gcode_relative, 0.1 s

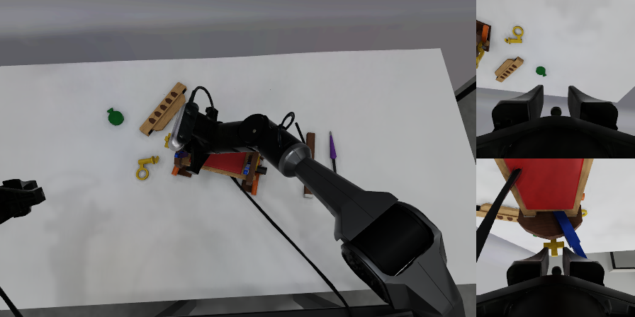R 428 137 144, 22 74 -64, -96 29 0, 18. L 294 367 286, 49 6 -87, -17 98 -3, 30. Camera 177 18 774, 31 -1 -95, -3 -100 0

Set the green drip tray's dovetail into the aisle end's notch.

T1 G91 G1 X-9.4 Y-17.6 Z12.7 A-2.6 B-2.8 C-3.5 S16.9
T2 G91 G1 X19.5 Y-0.6 Z-17.8 A-0.9 B-0.3 C-3.6 S43.6
